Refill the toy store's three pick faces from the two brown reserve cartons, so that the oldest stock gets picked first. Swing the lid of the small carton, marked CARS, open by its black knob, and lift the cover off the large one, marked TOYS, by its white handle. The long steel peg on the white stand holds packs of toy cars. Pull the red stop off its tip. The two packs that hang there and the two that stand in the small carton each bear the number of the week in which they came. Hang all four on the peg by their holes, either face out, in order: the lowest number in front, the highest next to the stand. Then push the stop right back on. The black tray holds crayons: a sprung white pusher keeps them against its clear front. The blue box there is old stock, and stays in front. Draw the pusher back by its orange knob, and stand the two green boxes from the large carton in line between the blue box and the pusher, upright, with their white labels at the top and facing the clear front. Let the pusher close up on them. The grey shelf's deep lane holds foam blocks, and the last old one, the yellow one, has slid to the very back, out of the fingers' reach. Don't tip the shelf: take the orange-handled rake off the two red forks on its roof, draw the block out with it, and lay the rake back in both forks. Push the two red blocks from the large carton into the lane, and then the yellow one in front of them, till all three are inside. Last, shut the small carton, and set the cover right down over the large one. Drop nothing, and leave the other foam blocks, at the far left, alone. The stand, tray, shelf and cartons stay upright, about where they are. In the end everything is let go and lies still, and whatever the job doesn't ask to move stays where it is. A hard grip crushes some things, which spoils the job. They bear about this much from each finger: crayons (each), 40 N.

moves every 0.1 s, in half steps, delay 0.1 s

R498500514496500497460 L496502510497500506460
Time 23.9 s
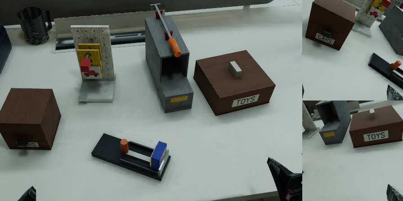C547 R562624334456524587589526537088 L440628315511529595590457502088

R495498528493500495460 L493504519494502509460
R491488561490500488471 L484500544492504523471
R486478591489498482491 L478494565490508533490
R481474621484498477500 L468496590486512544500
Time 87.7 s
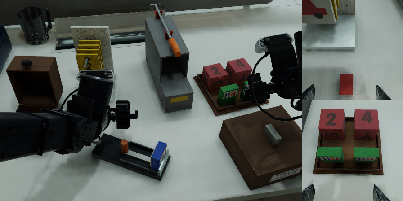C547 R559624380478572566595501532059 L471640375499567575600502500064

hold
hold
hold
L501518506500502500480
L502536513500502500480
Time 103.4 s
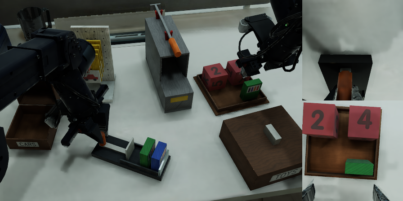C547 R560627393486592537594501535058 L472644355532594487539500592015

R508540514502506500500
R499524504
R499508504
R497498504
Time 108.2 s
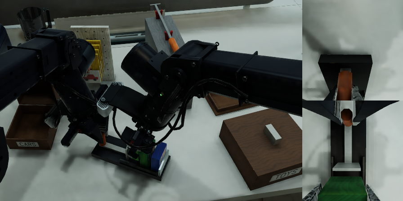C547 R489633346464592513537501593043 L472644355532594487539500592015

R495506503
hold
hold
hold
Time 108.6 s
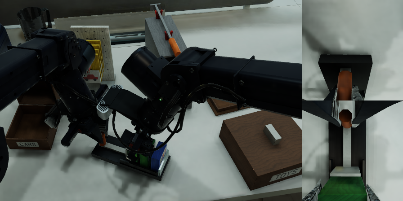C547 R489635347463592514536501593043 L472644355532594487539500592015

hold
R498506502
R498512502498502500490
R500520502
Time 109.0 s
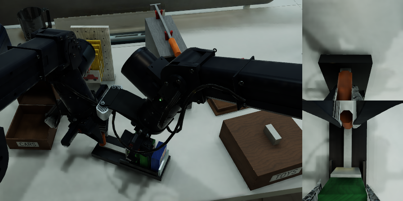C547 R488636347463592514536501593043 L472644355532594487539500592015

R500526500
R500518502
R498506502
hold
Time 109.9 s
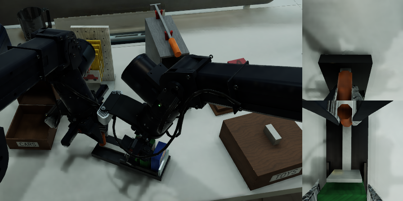C547 R488639347463592513536501593052 L472644355532594487539500592015

R502466498
R509432497500502500500
R515404497
R524408516509514508500 L507500497
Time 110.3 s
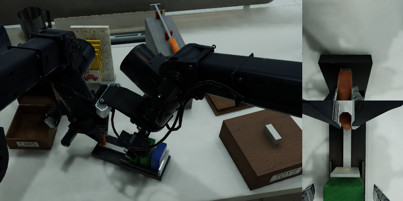C547 R488631347463592513536501593059 L472644355532594487539500592015

R535430533514526513500 L513500496
R547458567525544519500 L517500493
R551466590534556526500 L522500492
R551464604539564533500 L519500493
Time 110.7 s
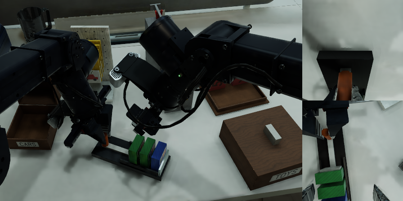C547 R495620355459586530553496585059 L474644354531594487539500592015

R550460608542566536500 L517500493
R552458611542566538500 L511500496
R554458609542566538500 L505500497
R552458596539560533500
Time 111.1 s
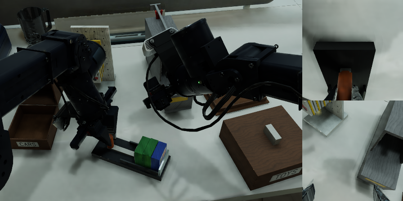C547 R505615375462566565583493556059 L477644353531594487539500592015

R546460583535552531500
R532472560525538521500
R522484538516526513500
R513490519509514508500
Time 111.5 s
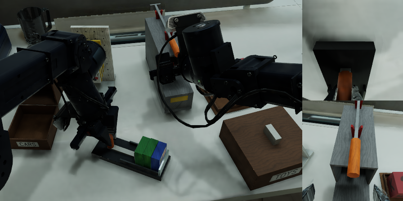C547 R512610389474548584596499529059 L477644353531594487539499592015

R508490510506508503500
R506496503
R506498503
R506498503
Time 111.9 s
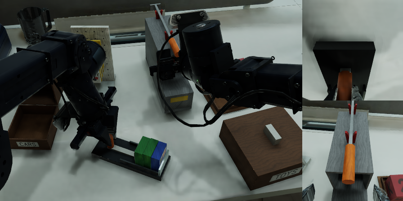C547 R513609390476545586596501526059 L477644353531594488539499592015

R506498503
R504496503
R502498500
hold
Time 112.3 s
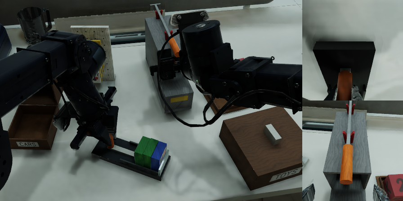C547 R513609390478545587597500525059 L477644353531594488539499592015

hold
hold
hold
L500500500498500500531
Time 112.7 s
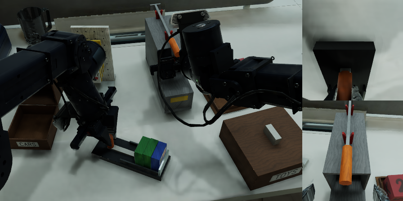C547 R514609391478544587597500525059 L477644353531594488539499592015

L500500500498500500531
L502500498498502498521
L505502495
L505500495
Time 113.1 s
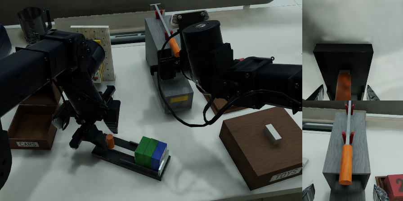C547 R514609390478544587597500525059 L476644354530595488538499592045

L505500497
L505500497
L502484498
L502468498
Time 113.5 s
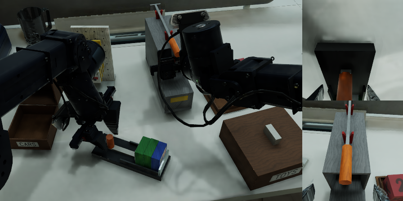C547 R514609390478544587597500525059 L476643353531594487539500592045

L494438501506506503500
L484416499511510508500
L457416503527524519500
L436424507540536529500
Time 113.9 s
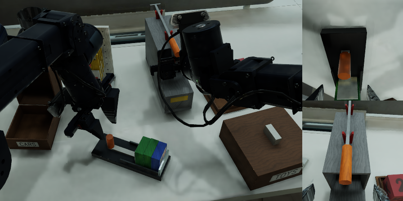C547 R514609390478544587597500525059 L475633354528595490543496590045

L422442515548544537500
L417456520552546538500
L416458526556548538500
L418456530560550539500
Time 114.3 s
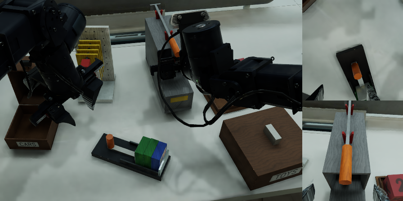C547 R514609390478544587597500525059 L462622355510599513568484572045

L419452533560550541500
L421450535560550541500
L423448535560550539500
L423446535560550539500
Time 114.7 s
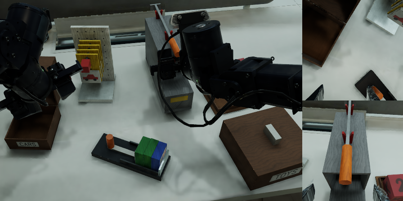C547 R514609390478544587597500525059 L448615358498590544590482540045

L427446544560550539500
L432448551560550539500
L448460566549542533500
L462468577540532525500
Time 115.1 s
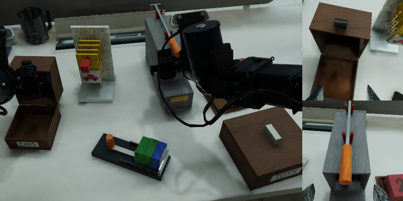C547 R514609390478544587597500525059 L434609365498570571599494508045

L484482568526518515500
L496488556515508507500
L500484535510502504500
L499484518508502501500
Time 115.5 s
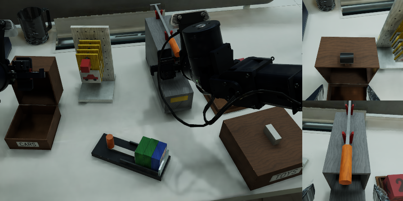C547 R514609390478544587597500525059 L431609375501562578600501497045

L498484510508500501500
L499486508508500501500
L499486508508500501500
L499488506506500501500
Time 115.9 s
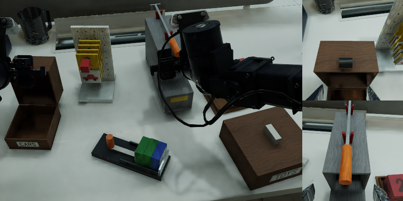C547 R514609390478544587597500525059 L431608376501561579600502497045

L499492504
L500494502
L500496502
hold
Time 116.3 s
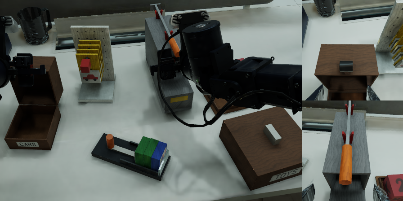C547 R514609390478544587597500525059 L431607377501560580600502497045

hold
hold
hold
R496502513502498500481
R493506527502498500481
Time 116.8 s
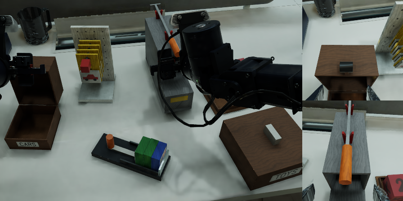C547 R514609391478544587597500525055 L431607377501560580600502497045

R488512545502498500490
R484514554
R484512548
R487510538
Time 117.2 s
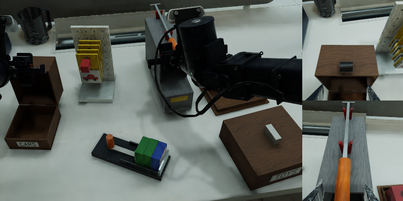C547 R512611399478543587597501524041 L431607377501560580600502497045

R490504523
R494502509
R496500501
R496502501
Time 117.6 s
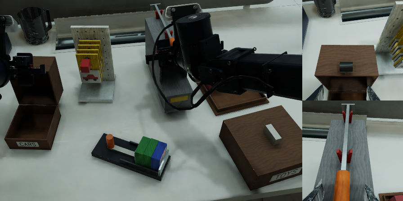C547 R511612403478543587597501524041 L431607377501560580600502497045

R496502501
R496502501
hold
hold
hold
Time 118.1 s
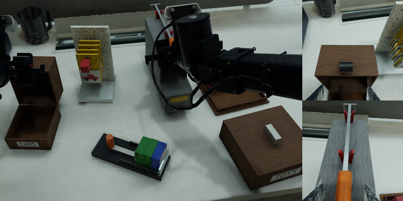C547 R511612403477543587597501525041 L431607377501560580600502497045

hold
R500500500500500502460
R500500500500500502460
R500482498500500500474
R500464498500500500486
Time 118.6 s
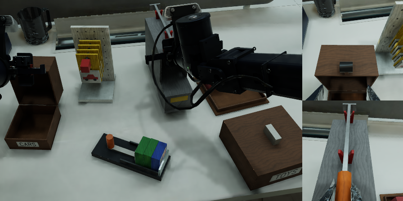C547 R511612403477544587597501525015 L431607377501560580600502497045

R503456484500500500486
R507454469502500502486
R518470430
R526490397
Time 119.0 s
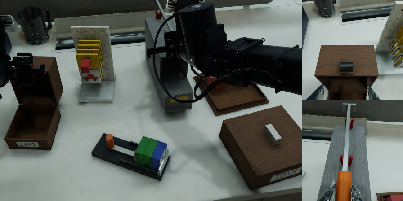C547 R512606399477544587597500526014 L431607377501560580600502497045

R532496374
R534492366501504504490
R537498360503506505490
R539510361502506502490
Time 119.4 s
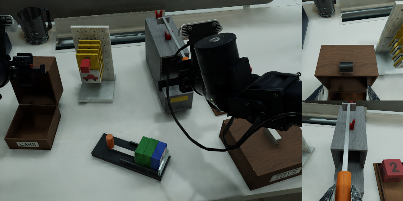C547 R517606374476544586596500527014 L431607377501560580600502497045

R537522383
R533524404
R522540443
R513554474
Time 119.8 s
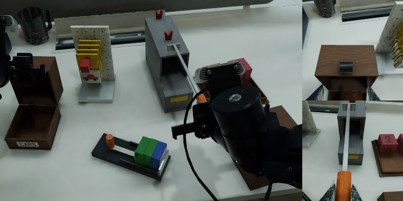C547 R522609353476544587596500526014 L431607377501560580600502497045

R507554495
R504544503
R501520504
R502504502
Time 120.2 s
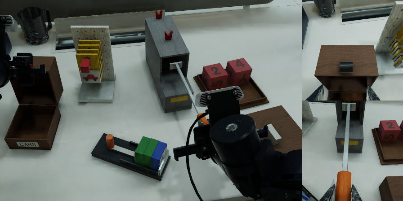C547 R524620350477545587597499526014 L431607377501560580600502497045

R502496502
R504500503
R504500501
hold
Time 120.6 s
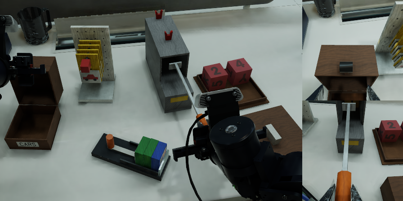C547 R523620350477544587597500526014 L431607377501560580600502497045

R504500501
hold
hold
hold
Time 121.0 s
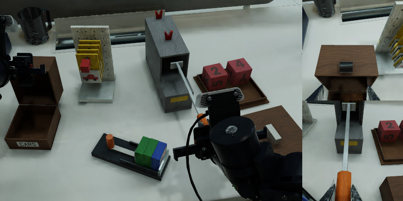C547 R524620350478543587597500525014 L431607377501560580600502497045

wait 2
R497498516
R493496529
R482494556
R474494577
R470494588
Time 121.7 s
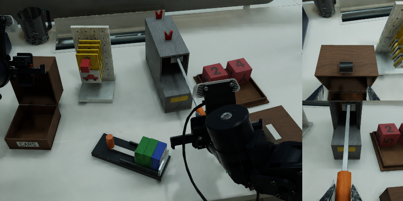C547 R523620358479544588597501523014 L431607377501560580600502497045

R470494588
R470492588
R470492588
R470494588
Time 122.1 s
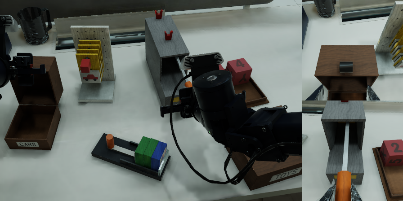C547 R518620375480544587597501522014 L431607377501560580600502497045

R473496587
R478498567
R481498549
R487500526
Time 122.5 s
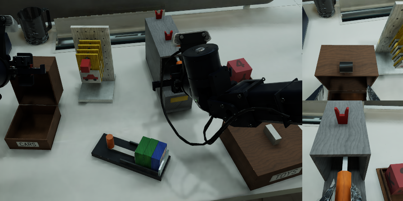C547 R515619391479543588598501522014 L431607377501560580600502497045

R490500508
R494500499
R494498499
R494498499
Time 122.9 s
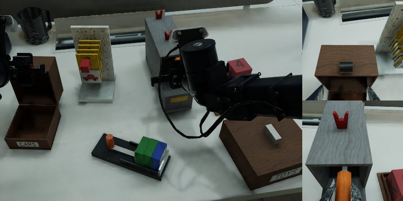C547 R514620393479544587597501522014 L431607377501560580600502497045

R494498499
R496498499
hold
hold
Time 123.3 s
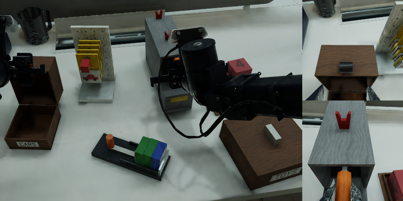C547 R514620393478544587597501524014 L431607377501560580600502497045

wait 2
R498506500
R496514497
R497516493502500500490
R498518487
R504512476
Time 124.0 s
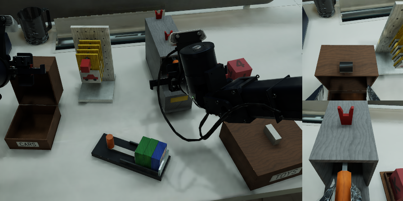C547 R513622392478544587597501525014 L431607377501560580600502497045

R510504467
R515496450
R518496434
R519498426
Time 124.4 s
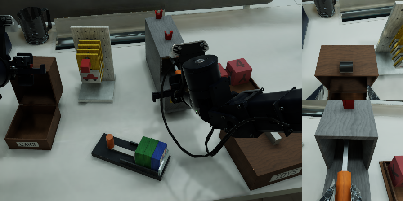C547 R515623385477544587597500525014 L431607377501560580600502497045

R521498427
R521498427
R523498427
R523498427
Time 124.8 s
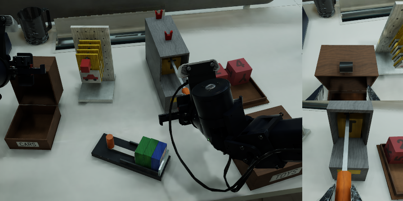C547 R518623372477544587597500526014 L431607377501560580600502497045

R523500429
R521502441
R518504452
R516504464
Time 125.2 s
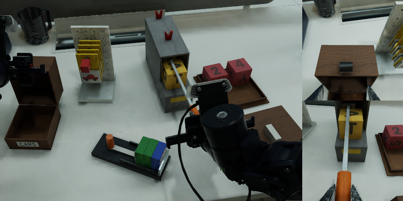C547 R521623357476543587597500526014 L431607377501560580600502497045

R516506468
R511504482
R507504493
R506504499
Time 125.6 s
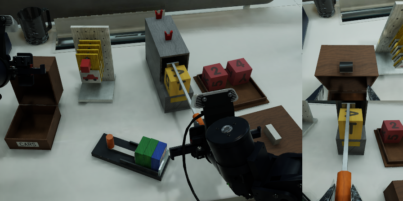C547 R522623353477543587597501526014 L431607377501560580600502497045

R506502499
R506502499
R506502499
R504504499
R502502498
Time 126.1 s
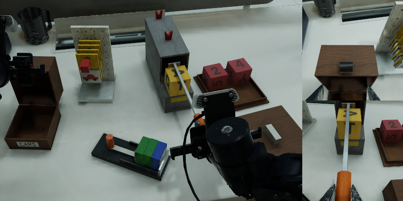C547 R523623353478543588597500525015 L431607377501560580600502497045

hold
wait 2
R502486500498500500490
R502472502496502501490
R500442498
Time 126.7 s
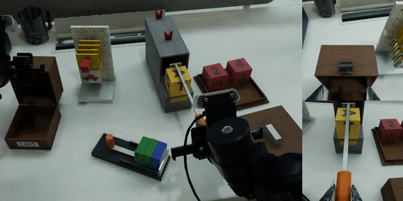C547 R523622352478544587597500524015 L431607377501560580600502497045

R501422492
R499430506
R496450522499500496490
R486474558
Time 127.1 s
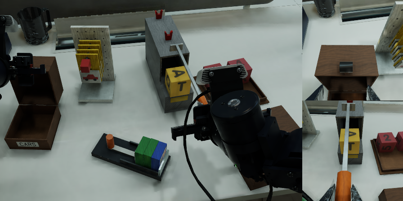C547 R523608353478543588597502523015 L431607377501560580600502497045

R476482591
R467490620
R460490633502494500490
R457490639504494501490
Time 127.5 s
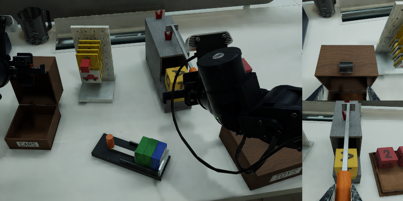C547 R519605371481545587598500522015 L431607377501560580600502497045

R457490639504494501490
R463492617502494502490
R471498596
R479512559
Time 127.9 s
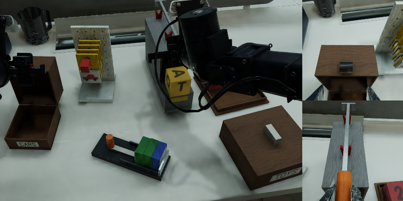C547 R513605397480544587598501522015 L431607377501560580600502497045

R486524534
R489516514
R492498509
R493488505506498503490
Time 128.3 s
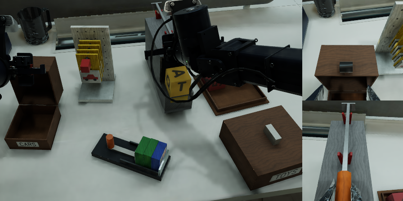C547 R511610402480546586597500523015 L431607377501560580600502497045

R493490505
R497492504
R499496504
R498496502
